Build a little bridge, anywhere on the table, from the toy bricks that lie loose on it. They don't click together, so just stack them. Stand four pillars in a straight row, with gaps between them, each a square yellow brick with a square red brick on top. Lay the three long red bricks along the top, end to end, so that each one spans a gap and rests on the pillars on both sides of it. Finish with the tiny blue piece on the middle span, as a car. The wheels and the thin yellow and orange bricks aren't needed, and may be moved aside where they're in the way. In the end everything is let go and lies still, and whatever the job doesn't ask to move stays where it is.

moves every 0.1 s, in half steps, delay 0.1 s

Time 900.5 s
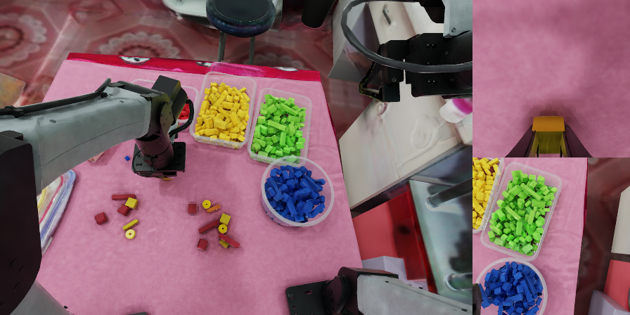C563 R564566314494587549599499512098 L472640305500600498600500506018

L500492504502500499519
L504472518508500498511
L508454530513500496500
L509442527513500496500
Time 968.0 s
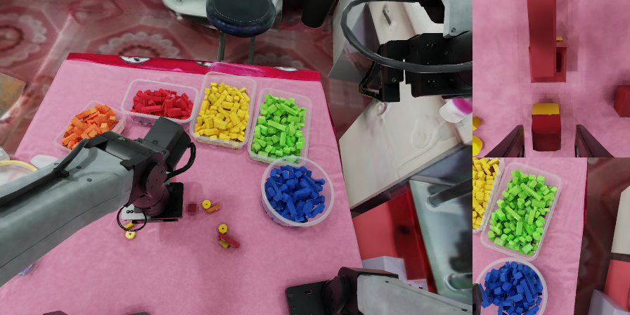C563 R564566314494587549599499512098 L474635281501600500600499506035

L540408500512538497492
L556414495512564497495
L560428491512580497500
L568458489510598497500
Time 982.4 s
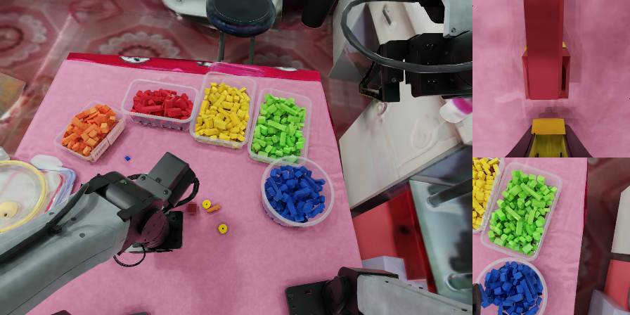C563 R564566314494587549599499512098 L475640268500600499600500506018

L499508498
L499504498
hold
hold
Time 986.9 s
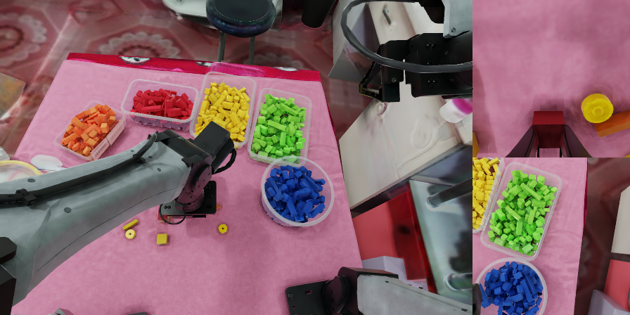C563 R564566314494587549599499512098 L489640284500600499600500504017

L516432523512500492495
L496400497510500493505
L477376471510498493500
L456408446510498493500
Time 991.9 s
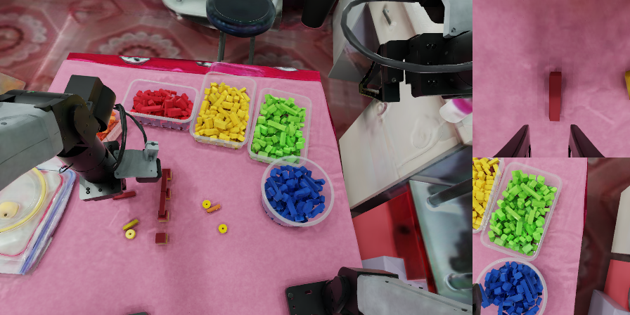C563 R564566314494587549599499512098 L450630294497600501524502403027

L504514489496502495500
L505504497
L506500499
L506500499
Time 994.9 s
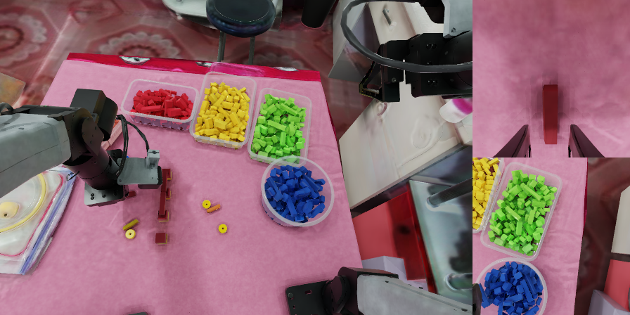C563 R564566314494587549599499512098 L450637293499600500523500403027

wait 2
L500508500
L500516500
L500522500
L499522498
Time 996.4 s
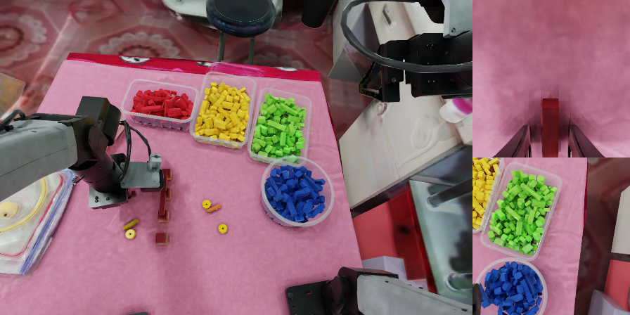C563 R564566314494587549599499512098 L450641293499600499523500403021

L500472518507500501493
L500456531513500500500
L501444533513500500500
L500432531514500502500
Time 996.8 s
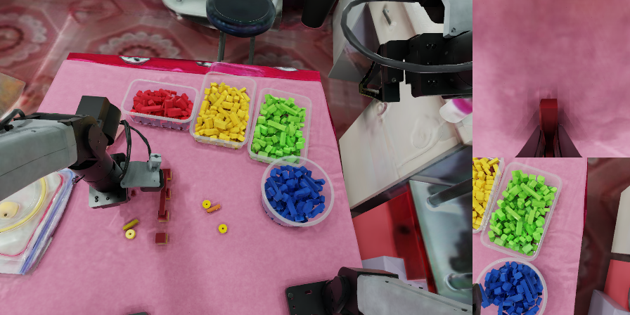C563 R564566314494587549599499512098 L450641293499600500523500403009

L519398511513484498500
L539370492510470497500
L551390477512442497500
L558428469512422497500
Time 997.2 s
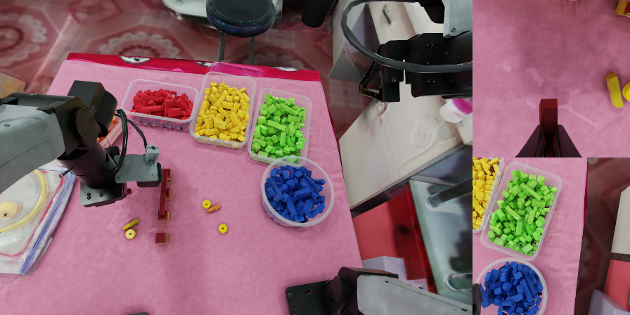C563 R564566314494587549599499512098 L452629290499600498530498405009

L563462460508398494500
L568482458507384492500
L571488450504372489500
L569490446501368488500
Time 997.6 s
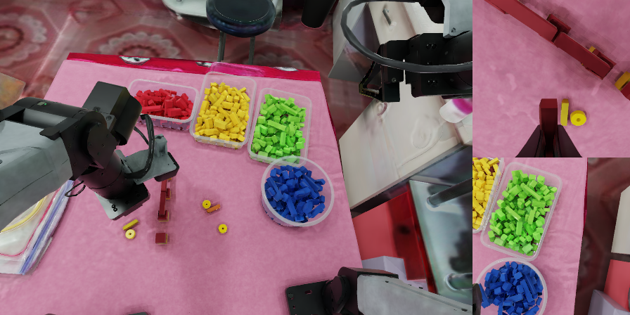C563 R564566314494587549599499512098 L463623284500600502567501425009

L560490450504370489500
L551492455505376493500
L538490459503394496500
L525490465502410499500
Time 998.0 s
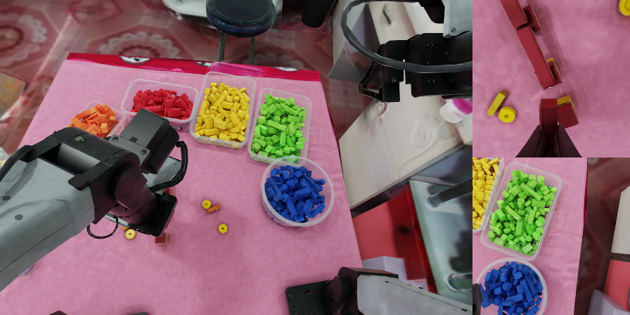C563 R564566314494587549599499512098 L473623275502600502596499472009

L513506480499438503500
L505522493498460505500
L491524500495478504500
L485522505495488503500
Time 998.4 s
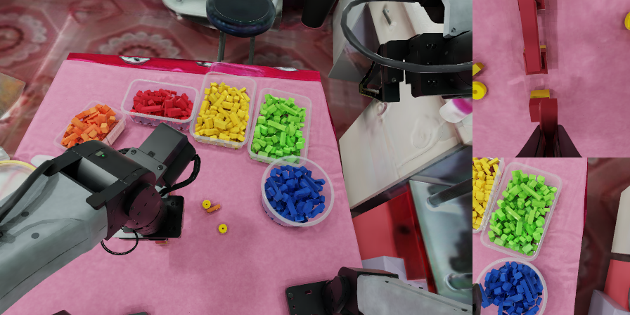C563 R564566314494587549599499512098 L476625272502600501600498501009

L487510504497494504500
L489502505
L495498503
L495496504
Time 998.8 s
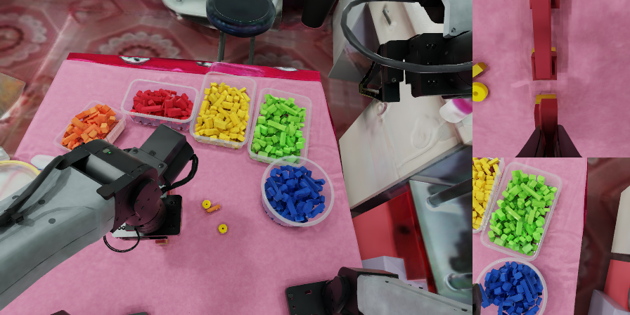C563 R564566314494587549599499512098 L475628272501600498600499505009

L495496504
L495496504
L495496504
L495496504
L495496504
L497496504
L497496504
L499498503
L499496503
L499496503
L499496503
L499498503
hold
L499496503
L499496503
L499496503
L499498503
L499498503
L499496503
L499496503
hold
L497504504
L495510504
L495514504
L494518501
L494520496
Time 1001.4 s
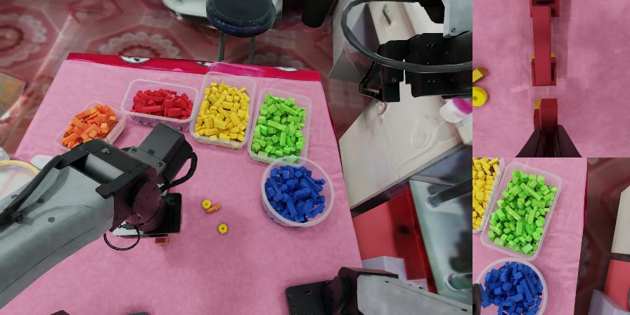C563 R564566314494587549599499512098 L475628273501600500600499506009

L494520496
L494514496
L494512496
L494510496
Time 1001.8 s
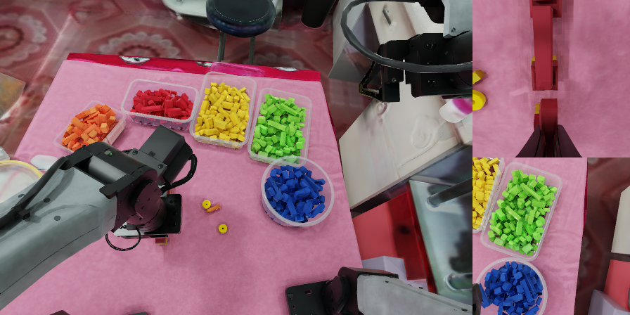C563 R564566314494587549599499512098 L475629273501600499600499506009

L496510495
L496510495
L496508495
L496508495
L496508495
L496508497
L496508497
L496508497
L496506497
L496506497
L496506497
L496506497
L496506497
L497506499
L497506499
L497504499
L497504499
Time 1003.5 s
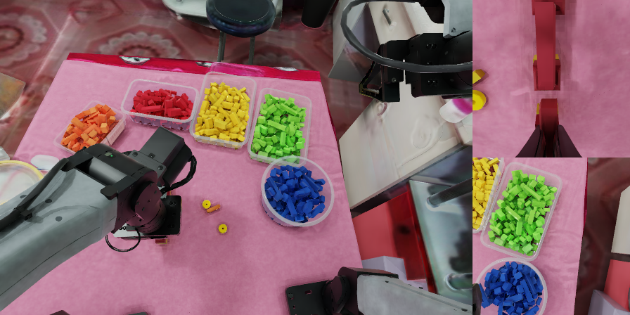C563 R564566314494587549599499512098 L475630273501600499600499506009

L497504499
L497504499
L497504499
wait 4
L500506500
L500510500
L499514498
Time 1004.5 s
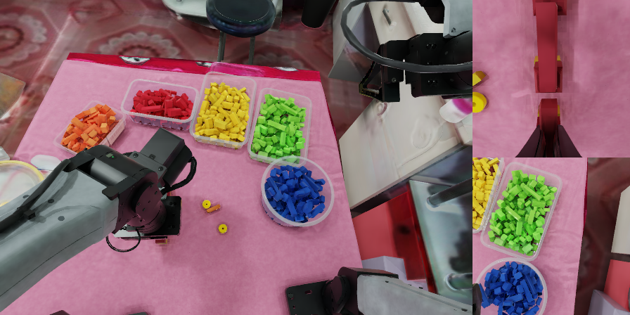C563 R564566314494587549599499512098 L474631273500600499600500505009

L499512498
L499510498
L500508500
L500504500
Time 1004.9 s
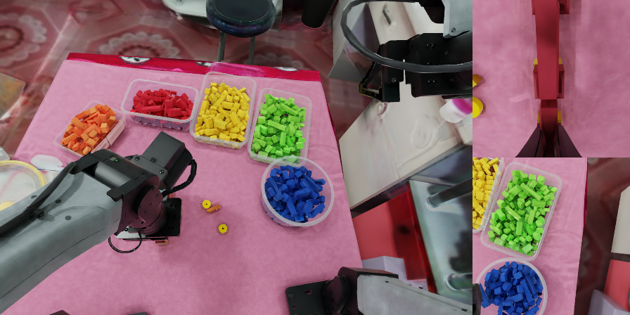C563 R564566314494587549599499512098 L474633273500600499600500505009

hold
hold
hold
L501496502502500499519
L502492504504500498519
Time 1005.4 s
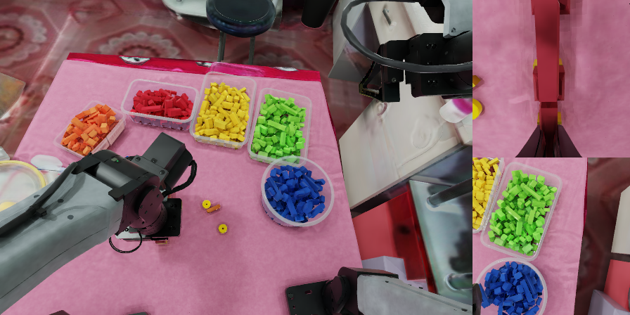C563 R564566314494587549599499512098 L474634273500600499600500505013

L509474514509500496510
L513458522514500493500
L513446522514500493500
L512436521513500494500
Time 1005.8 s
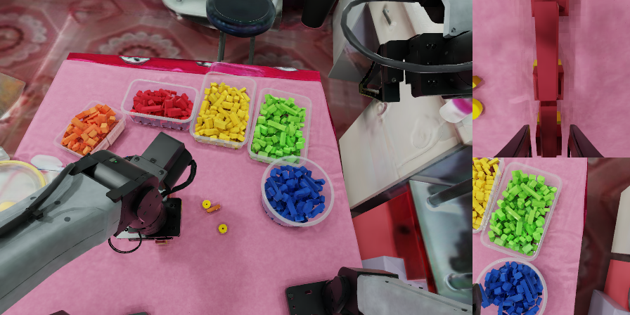C563 R564566314494587549599499512098 L474633273501600500600499505027

L495432536507512496500
L480432554503524501500
L459446594507546501500
L449466618508564503500
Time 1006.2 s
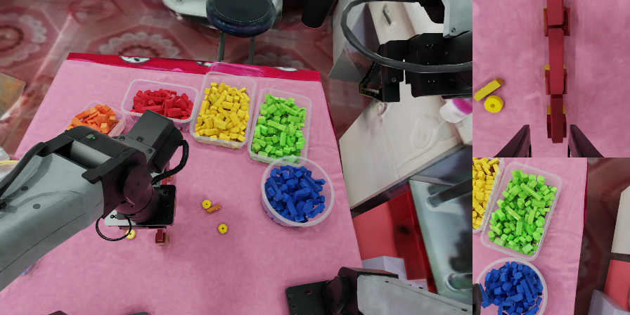C563 R564566314494587549599499512098 L472624278501600501600499501027

L433478633507580505500
L429480642509592505500
L429484633506596504500
L433488622503596505500
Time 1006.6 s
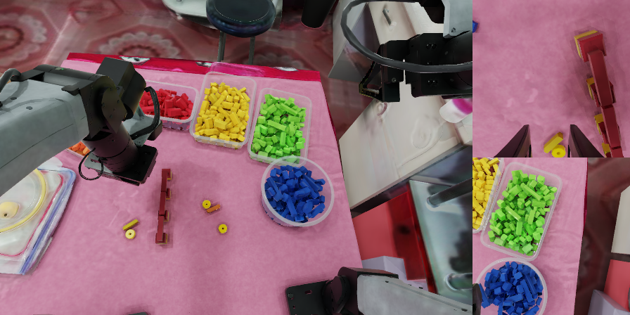C563 R564566314494587549599499512098 L459624299500600501595501470027

L450504607504584505500
L461520599511570504500
L474522566507548501500
L483514548507528501500
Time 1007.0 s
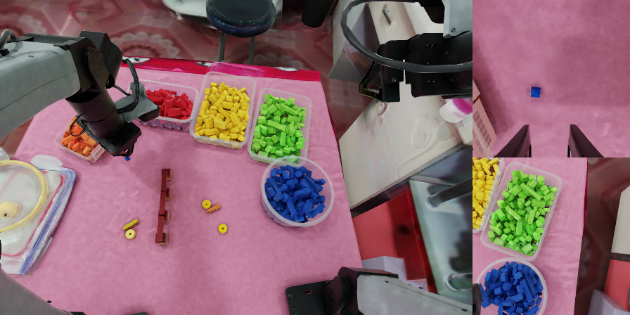C563 R564566314494587549599499512098 L449628315499600502578502437027

L491518513499516498500
L495528494495508498500
L497522490495504498500
L502518490495502498500
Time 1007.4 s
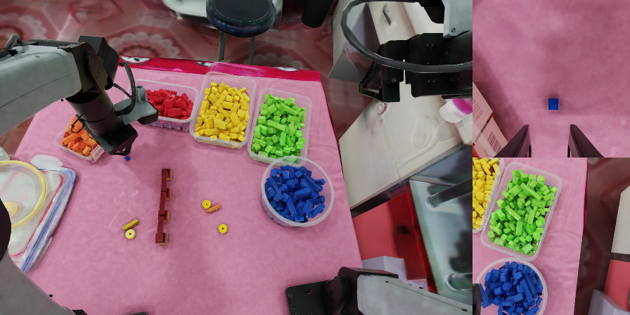C563 R564566314494587549599499512098 L447632316498600501572502431027

L504508498
L503504501
L504504500
L504504500
L504504500
L504504500
L504504500
L503502501
L503502501
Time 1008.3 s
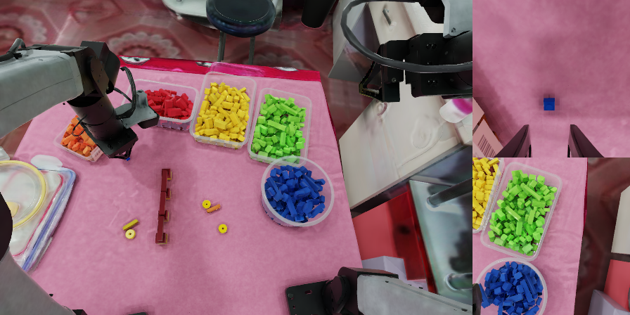C563 R564566314494587549599499512098 L447634315498600499572501430027

hold
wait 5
L503510501
L501520502
L502526499
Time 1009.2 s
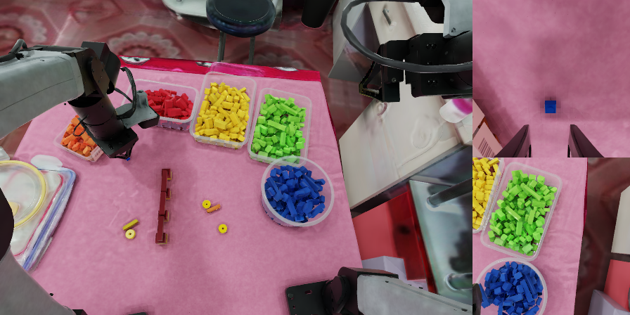C563 R564566314494587549599499512098 L447635316498600500572501430027

L502526495
L502518495
L502512495
L502508495
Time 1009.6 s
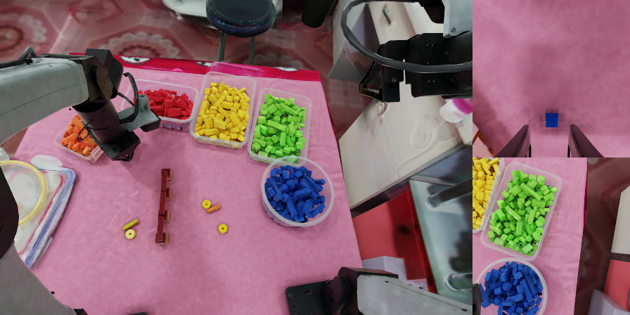C563 R564566314494587549599499512098 L447638316498600500572501430027

L502506495
L503504496
L501504497
L501502497
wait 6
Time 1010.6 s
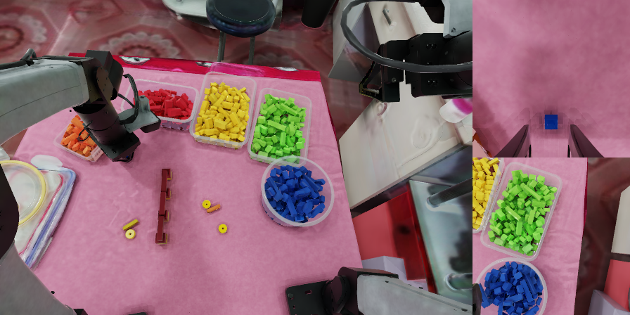C563 R564566314494587549599499512098 L447639316498600499572501430027

hold
hold
L501508497
L499512498
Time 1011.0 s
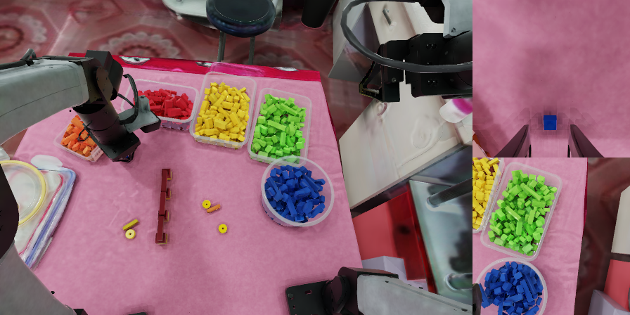C563 R564566314494587549599499512098 L447639316499600499572500430027

L499514498
L500514500
L500512500
L500510500
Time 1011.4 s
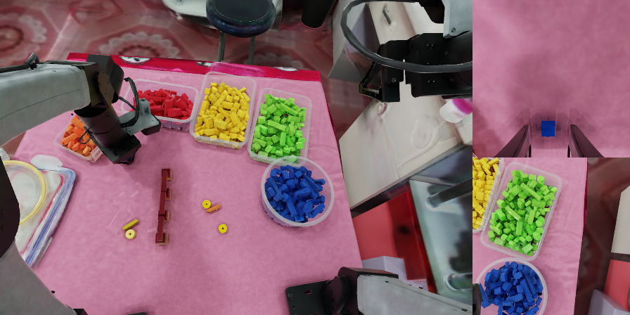C563 R564566314494587549599499512098 L447641316499600499572500430027

L500506500
L498504501
hold
hold
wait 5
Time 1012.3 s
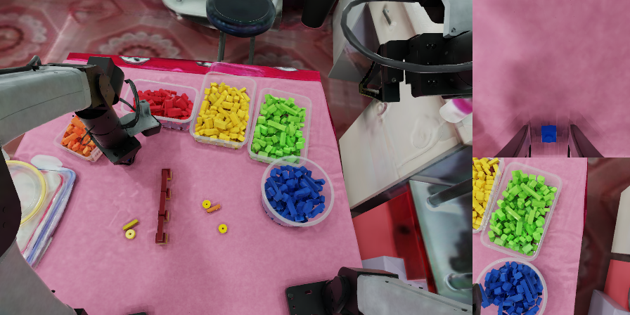C563 R564566314494587549599499512098 L447642316499600499572500430027

L502494504500500500480
L501488506502500499480
L502486508503500501492
L500484509
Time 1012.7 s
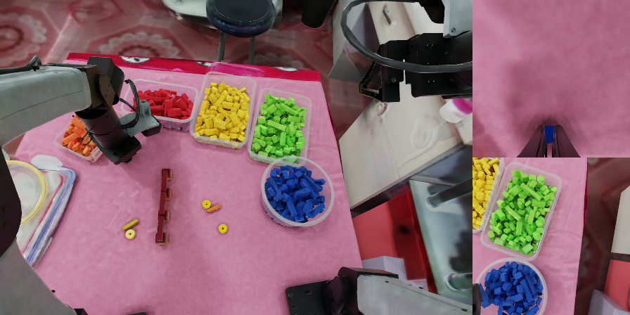C563 R564566314494587549599499512098 L447642316499600499572500430008

L501466520509500500500
L500450531513500500500
L500436531513500500500
L501426529513500500500
L525386497511488499500
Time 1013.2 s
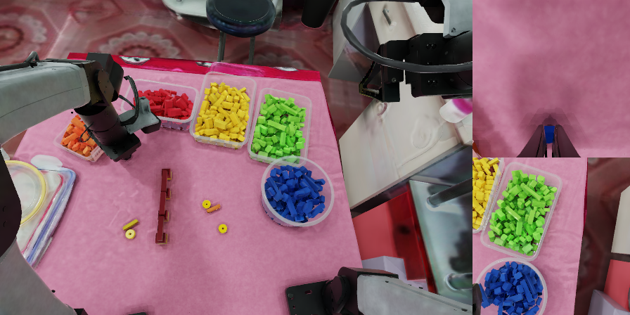C563 R564566314494587549599499512098 L447640317499600499572500430008

L550344471512476497500
L572362456518454496500
L586406453522436496500
L591458422512420492500
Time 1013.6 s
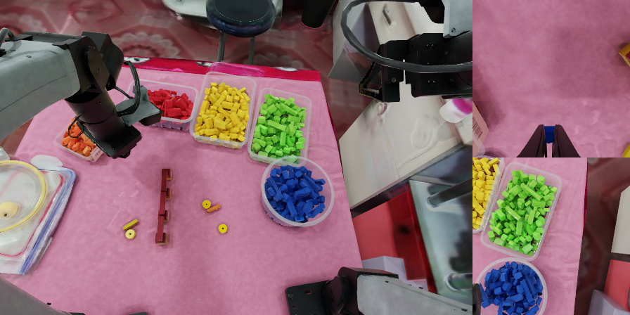C563 R564566314494587549599499512098 L453624310500600500579501439008

L591488400502408490500
L588488406505406491500
L586482416508404489500
L563480429506414495500
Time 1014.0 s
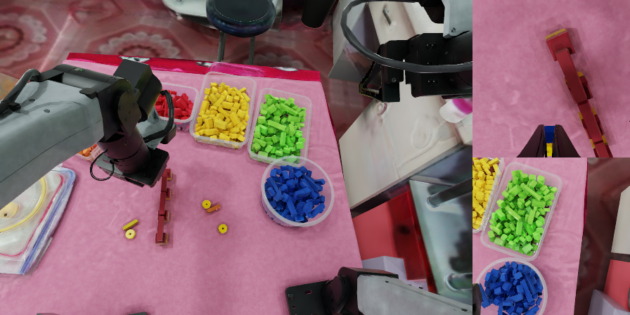C563 R564566314494587549599499512098 L468623293501600500596499471008

L543480437504426498500
L523500464501448502500
L509520487498466505500
L492524497495480504500
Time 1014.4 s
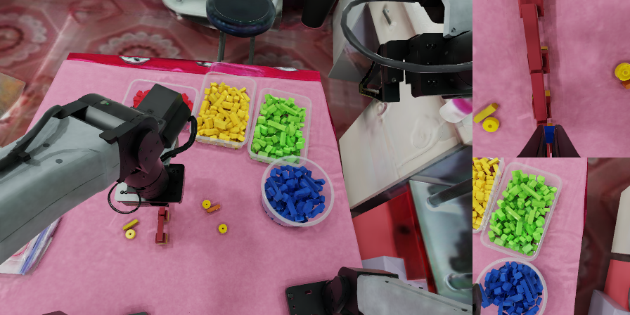C563 R564566314494587549599499512098 L476623285502600501600498502008

L483522506496490502500
L486512503
L488502503
L496498500
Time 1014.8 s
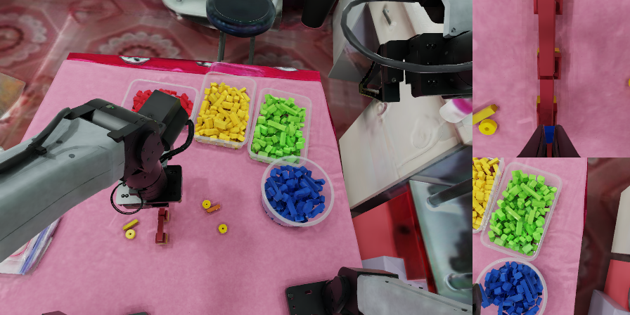C563 R564566314494587549599499512098 L474626285501600499600499508008

L498498501
hold
hold
hold
hold
hold
L498496501
L498496501
L498496501
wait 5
L498504501
L496510502500502500500
L496514502
L496516502
L496516502
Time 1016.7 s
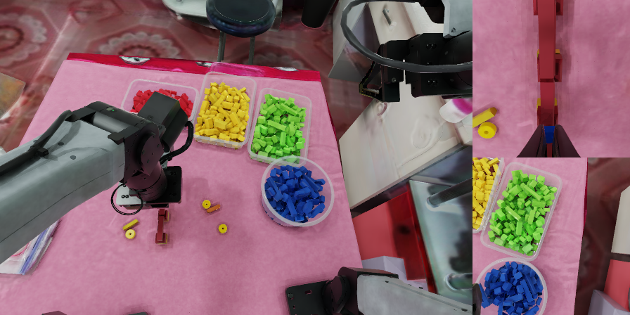C563 R564566314494587549599499512098 L474627285501600499600499508008

L496514500
L496512500
L497512499
L497510499
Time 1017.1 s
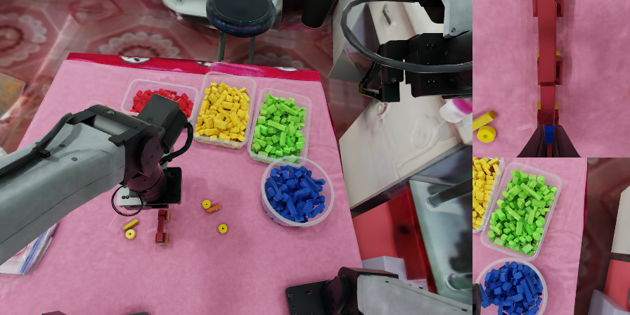C563 R564566314494587549599499512098 L474628285501600500600499507008

L497510499
L497508499
L497508499
L497508499
L497508499
L497508499
L498508501
L498506501
L498504501
hold
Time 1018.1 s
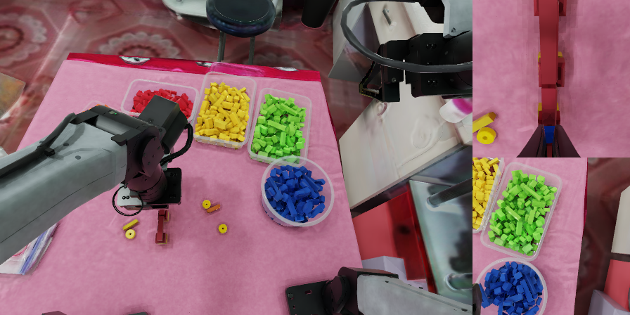C563 R564566314494587549599499512098 L474629285501600499600499507008

hold
L500506500
L500510500
L499510498
L499508498
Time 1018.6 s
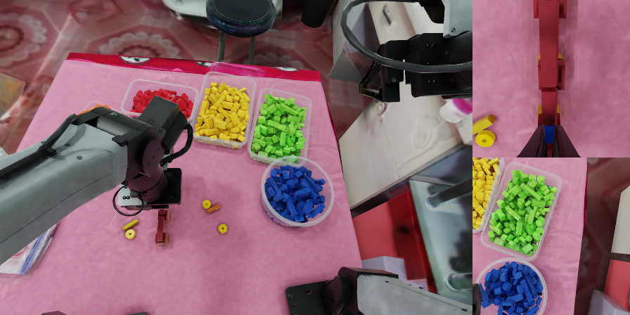C563 R564566314494587549599499512098 L474630285501600499600499507008

L500508500
L500508500
L500506500
hold
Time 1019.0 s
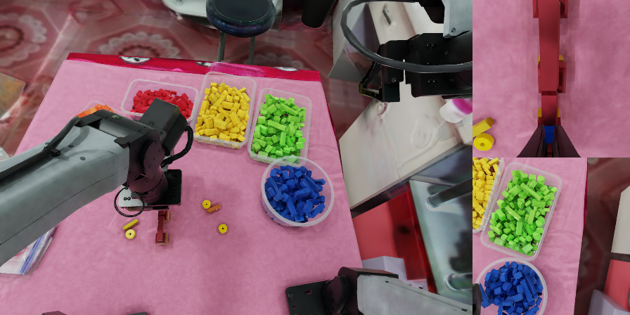C563 R564566314494587549599499512098 L474631285501600499600499507008

hold
hold
L501496502502500499519
L502492504504500498519
L504474513508500498511
